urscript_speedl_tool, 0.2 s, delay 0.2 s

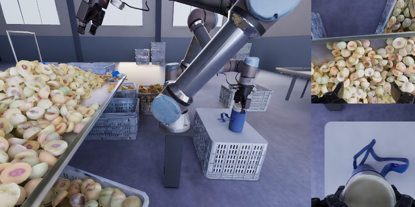R 530 394 865, 0 100 0, 4 0 100, 84. L -270 -27 644, -48 88 4, -6 1 -100, 88. Camera 804, 0 38 93, 100 -1 0

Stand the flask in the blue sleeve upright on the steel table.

speedl(in_tool([0.000, -0.003, -0.210, 0.00, 0.00, 0.00]), a=5) # right
rq_move(131) # right
speedl(in_tool([0.000, 0.000, 0.000, 0.00, 0.00, 0.00]), a=5) # left
rq_move(0) # left
